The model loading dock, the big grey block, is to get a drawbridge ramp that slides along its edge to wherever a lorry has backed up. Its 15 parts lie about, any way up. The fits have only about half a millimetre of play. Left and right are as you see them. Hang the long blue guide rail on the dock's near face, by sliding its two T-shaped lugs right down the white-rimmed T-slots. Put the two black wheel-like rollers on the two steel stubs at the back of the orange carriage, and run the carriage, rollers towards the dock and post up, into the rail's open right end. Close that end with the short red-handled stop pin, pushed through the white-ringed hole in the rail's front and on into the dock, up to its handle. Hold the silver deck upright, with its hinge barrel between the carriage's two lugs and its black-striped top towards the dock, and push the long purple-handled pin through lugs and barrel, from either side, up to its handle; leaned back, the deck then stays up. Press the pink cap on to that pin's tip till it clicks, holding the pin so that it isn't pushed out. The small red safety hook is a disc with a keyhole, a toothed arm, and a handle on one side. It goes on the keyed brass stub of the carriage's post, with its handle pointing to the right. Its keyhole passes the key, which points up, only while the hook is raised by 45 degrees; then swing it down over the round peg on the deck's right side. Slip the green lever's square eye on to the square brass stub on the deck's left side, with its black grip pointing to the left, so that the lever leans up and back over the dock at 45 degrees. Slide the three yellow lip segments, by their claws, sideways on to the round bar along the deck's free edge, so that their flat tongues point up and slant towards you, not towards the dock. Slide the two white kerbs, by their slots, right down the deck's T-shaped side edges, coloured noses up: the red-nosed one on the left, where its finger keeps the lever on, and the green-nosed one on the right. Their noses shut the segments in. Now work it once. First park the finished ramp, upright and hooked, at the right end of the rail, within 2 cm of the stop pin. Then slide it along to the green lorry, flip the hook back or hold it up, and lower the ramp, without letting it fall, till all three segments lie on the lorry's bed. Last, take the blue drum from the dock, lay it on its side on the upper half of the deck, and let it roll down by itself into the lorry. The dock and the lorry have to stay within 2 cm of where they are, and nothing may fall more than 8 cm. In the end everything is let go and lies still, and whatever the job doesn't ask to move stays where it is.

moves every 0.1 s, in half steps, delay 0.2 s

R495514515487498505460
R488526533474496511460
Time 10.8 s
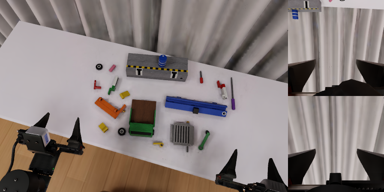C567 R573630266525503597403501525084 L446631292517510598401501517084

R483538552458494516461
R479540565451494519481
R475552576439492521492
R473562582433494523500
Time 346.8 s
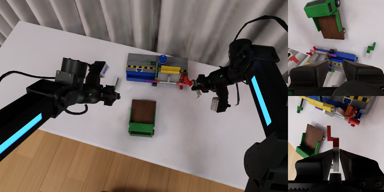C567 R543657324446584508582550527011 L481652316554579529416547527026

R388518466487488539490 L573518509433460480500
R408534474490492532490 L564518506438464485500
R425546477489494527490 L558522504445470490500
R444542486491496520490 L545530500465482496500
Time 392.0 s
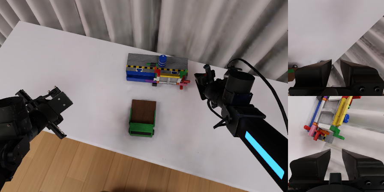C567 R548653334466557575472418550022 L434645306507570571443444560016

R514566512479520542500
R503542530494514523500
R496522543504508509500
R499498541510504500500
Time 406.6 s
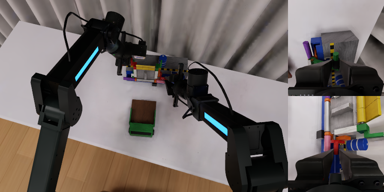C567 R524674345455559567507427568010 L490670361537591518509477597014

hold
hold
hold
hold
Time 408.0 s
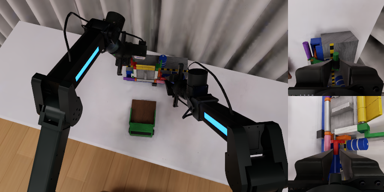C567 R524675345456560567507428569016 L490670361536592518509478597014

R494490501503496504491
R496490501502498502494
R498492502
R500494502
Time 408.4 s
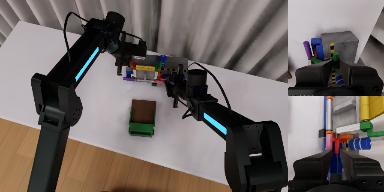C567 R524676344456560567507428569014 L490670361536592518509478597014

R500496500
R500490502
R501486504
R501486506
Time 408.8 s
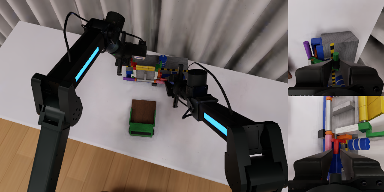C567 R524675344456560567507428569014 L490670361536592518509478597014

R501488508
R501490508
R501492508
R501494506 L500498500
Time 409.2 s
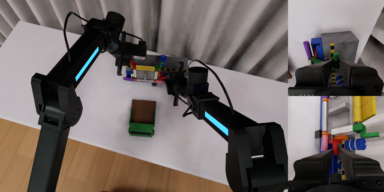C567 R524673346456560567507428569014 L490670361536592518509478597014

L500496498
L499494496
L501492494
L501492494
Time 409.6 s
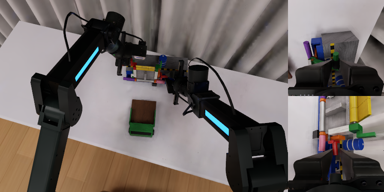C567 R524672346456560567507428569014 L490670361536592518509478597014

L499490492
L500490490
L500488488
L501492492
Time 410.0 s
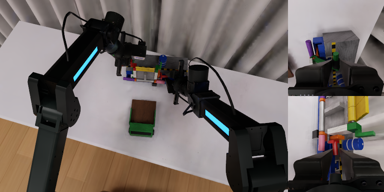C567 R524672346456560567507428569014 L489669360536592518509477597014

L500492490
L500492488
L499490486
L500492488
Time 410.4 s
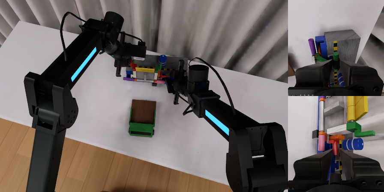C567 R524671346456560567507428569014 L489667358536592518509477597014

L499492486
L499492484
L499492486
L500494488
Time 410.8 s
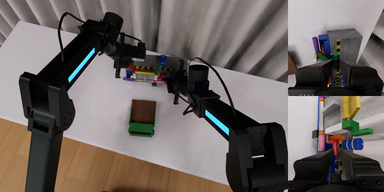C567 R524671346456560567507428569014 L489666356536592518509477597014

L500494488
L499492486
L499492486
L499494486
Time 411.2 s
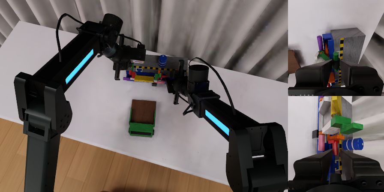C567 R524671346456560567507428569014 L489665353536592517510478597014

L499494486
L499496486
L499496486
L499496492
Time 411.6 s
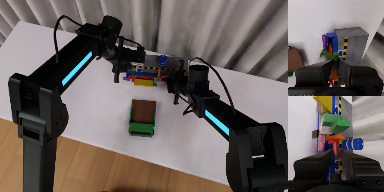C567 R524671346456560567507428569014 L488664350536592517510478597014

L500496490
L500498488
L499498486
L500498488
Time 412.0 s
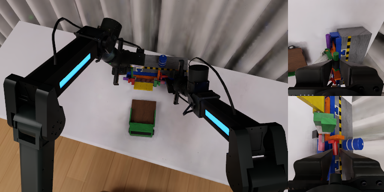C567 R524671346456560567507428569014 L488664348536592517510478597014

L498498490
L498498490
L498500490
L500500490
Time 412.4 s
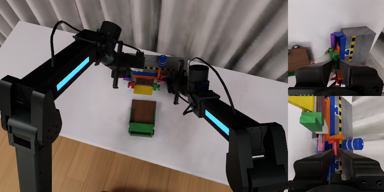C567 R524671346456560567507428569014 L488664345536592517510478597014

L500500490
L499500492
R500502498 L499500492
R499502496 L501500492
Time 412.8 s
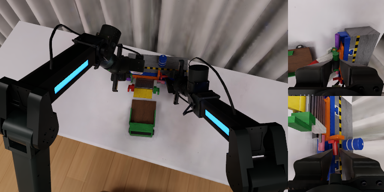C567 R524671346456560567507428569014 L488665342536592517510479597014

R499504496 L501500492
R499504496 L499500492
L499500496
R499502496 L499500496
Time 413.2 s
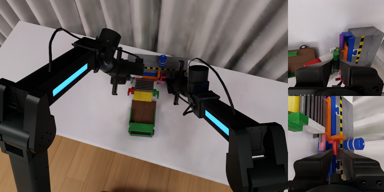C567 R524672346456560567507428569014 L487666339536592516510479597014

R499502496 L499500496
R499502496 L499502494
R498502498 L499502494
L499502496
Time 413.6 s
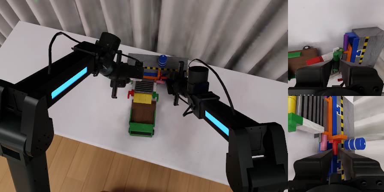C567 R524673346456560567507428569014 L487667337536592516510479597014

R497504496 L499502496
R497506496 L499502496
R497506496 L500500498
R497504496 L500500498
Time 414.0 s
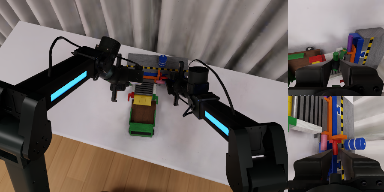C567 R524673346456560567507428569014 L487669334536592516510479597014

R497506494 L500500498
R497506494 L500502498
R497508496 L499502496
R497508496 L499504496
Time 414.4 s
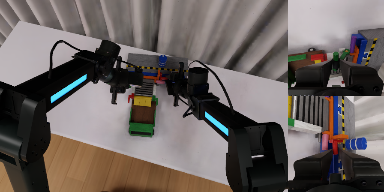C567 R524673345456560567507428569014 L487670333536592517510479597014

R497510496 L499504496
R497510496 L499504496
R497508496 L500502498
R495506497 L500502498
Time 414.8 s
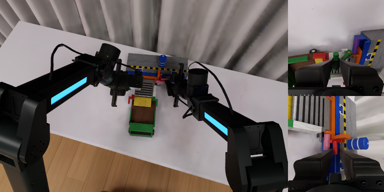C567 R524675345456560567507428569014 L486672332536592517510478597014

R496506499 L500504498
R496504499 L499504496
R498502498
hold
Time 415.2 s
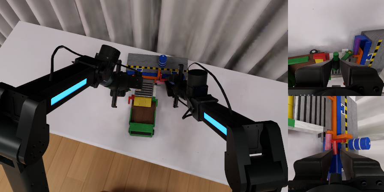C567 R524676345456560567507428569014 L486673331536592517510478597014

hold
hold
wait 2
R500500498500500500516 L500500500500500500515
R500500500500500500516 L500500500500500500515
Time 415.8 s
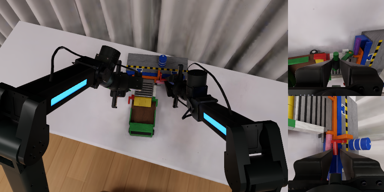C567 R524676345456560567507428569014 L486673331536592518510477597014

R500500500500500500509 L500500500500500500513
hold
hold
hold
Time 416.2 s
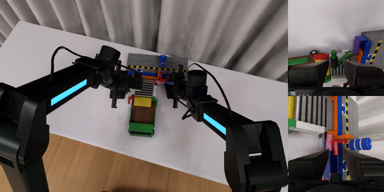C567 R524676344456560567507428569029 L486673331535592518509477597028

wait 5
R506490489 L495484497
R514480477 L489470494
R530472466501502496500 L484456491500500498516
R541472460504504491500 L484452491499500496516
R557470445505506485500 L504444511499494482509
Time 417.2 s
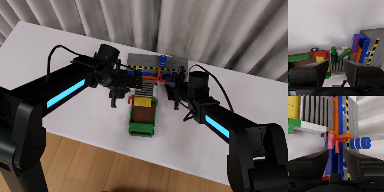C567 R525674341456560567507428569029 L486669330536591519509477597031

R569466434506510479500 L526440532498490466500
R582460428507512472500 L554448559496486444500
R587460423509512470500 L569460575491484430500
R589462418504512469500 L579488585486490423500
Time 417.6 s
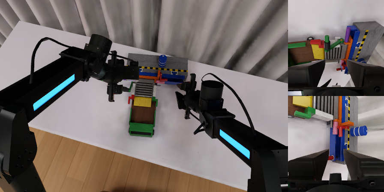C567 R536668330464562570503426567029 L488658334549585520502476597043

R590462416502512469500 L582500589485496419500
R588462415500510469500 L579524587484504426500
R590464412498510468500 L574538582483510432500
R587466411496510468500 L559552564486512448500
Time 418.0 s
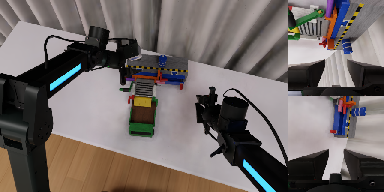C567 R552659315481564574495424565029 L502657350581555519486487598043

R587468411494510469500 L548562548489514461500
R585468411492510469500 L544544528494508479500
R585468411490510469500 L549530513496504491500
R576472417489508474500 L538510505
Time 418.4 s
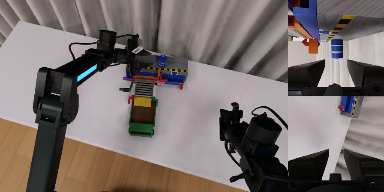C567 R568651299498566575486426566029 L512667362595528510490499600043

R567478424488506478500 L517508503
R552484440488504482500 L500512502
R540486450491502485500 L495512505
R521490472494500491500 L496512503
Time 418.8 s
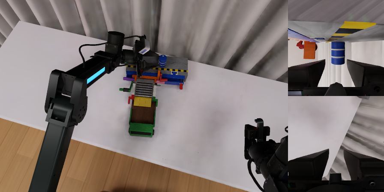C567 R582645285513569571480432570029 L518668362596525507493500600043

R508494488499498494500 L498512502
R502496498 L498510502
R502496498 L498508502
hold
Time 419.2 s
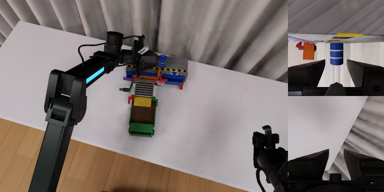C567 R586644280516571569477435572029 L517669363596525508492500600043

hold
hold
hold
hold
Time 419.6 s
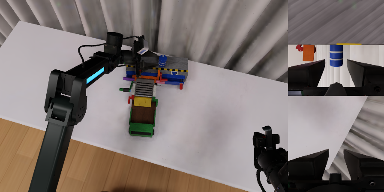C567 R586644280517570569476435572029 L517670363596526508492500600043

L511502502
L519502505502500500500
L518504501
L518504499
L514504501
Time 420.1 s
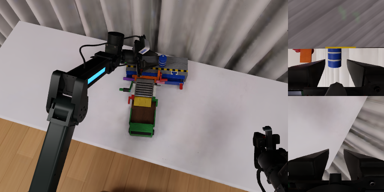C567 R586644280517570569476435572029 L519670364596526509491499600043

L514502501
L514502497
L514502497
L512504500
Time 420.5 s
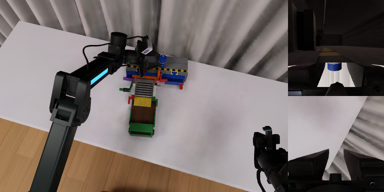C567 R586644280517570569476435572029 L521671364596526509491499600043

L512504500
L510502498500500500460
L506500499500500500460
L504500499500500500469
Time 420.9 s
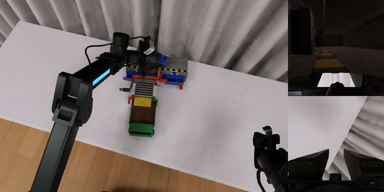C567 R586644280517570569476435572029 L523671364596526509491499600038

L502500498500500500469
L502500498500500500469
hold
hold
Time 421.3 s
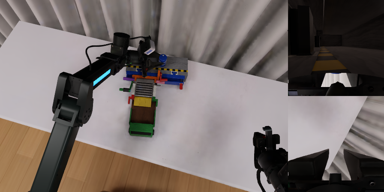C567 R586644280517570569476435572029 L523671364596526509491499600032

hold
hold
L502484498
L502468498
L499450494488496502490
